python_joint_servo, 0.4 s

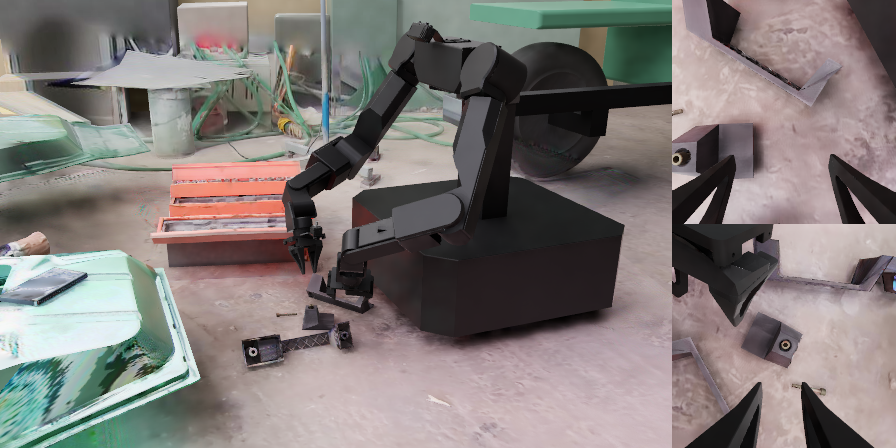R joints -32 12 46 -62 -5 59 34, 405 -7 146, 2 48 -88, 99 8 7, 30. L joints 29 -22 -60 65 -18 -60 1, 318 74 86, -15 -51 -85, -92 38 -6, 73. Camera 943 1687 925, -32 -88 -34, -94 34 0
right.servo_j([-0.559, 0.210, 0.806, -1.080, -0.081, 1.034, 0.587])
right.gripper.move(0.030)
left.servo_j([0.513, -0.389, -1.052, 1.141, -0.306, -1.048, 0.025])
left.gripper.move(0.073)

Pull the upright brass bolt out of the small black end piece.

right.servo_j([-0.627, 0.155, 0.887, -0.927, 0.001, 1.072, 0.466])
left.servo_j([0.523, -0.395, -1.072, 1.107, -0.322, -1.042, 0.077])
left.gripper.move(0.074)
